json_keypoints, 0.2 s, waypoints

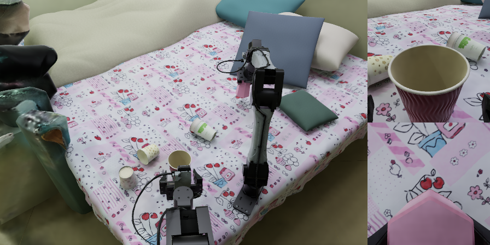R 243 -686 120, 27 -35 -90, -84 -55 -4, 54. L 233 -89 101, 59 -80 -15, -80 -59 0, 98. Camera -64 360 901, 37 -60 -71, -85 -53 0
{"right": {"points": [209.9, -643.4, 227.9, 273.5, -665.5, 121.9, 211.6, -706.1, 119.0]}, "left": {"points": [162.9, 6.6, 118.9, 186.0, -123.8, 100.8, 280.7, -54.0, 101.2]}}

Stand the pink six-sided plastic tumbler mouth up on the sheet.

{"right": {"points": [208.7, -644.3, 230.5, 271.8, -667.7, 124.8, 211.7, -707.1, 122.1]}, "left": {"points": [162.9, 6.6, 119.0, 186.0, -123.8, 101.0, 280.7, -54.0, 101.3]}}
